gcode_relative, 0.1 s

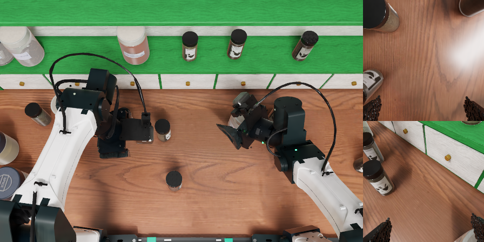R 328 -92 155, 55 67 -50, 77 -64 -2, 71. L 262 175 147, -2 -26 -97, -100 -1 2, 72. Camera 31 32 906, 36 0 -93, 0 -100 0

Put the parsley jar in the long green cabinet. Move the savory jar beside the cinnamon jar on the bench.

T1 G91 G1 X-10.4 Y2.8 Z-3.2 A0.2 B0.0 C2.5 S72.3
T2 G91 G1 X5.3 Y6.9 Z0.5 A-1.0 B0.0 C3.2 S72.4
